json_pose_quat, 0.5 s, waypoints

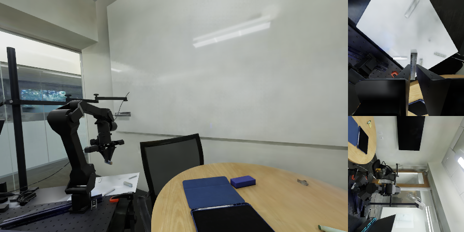R 13 175 173, 13 -10 -99, 47 88 -3, 8. Camera 433 -491 436, -10 99 -7, 99 10 -4
{"arm": {"position": [0.013, 0.175, 0.173], "rotation": [0.077, 0.243, 0.966, -0.034], "gripper": 0.008}}

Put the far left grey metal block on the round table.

{"arm": {"position": [0.100, 0.205, 0.153], "rotation": [0.059, 0.563, 0.823, -0.055], "gripper": 0.000}}
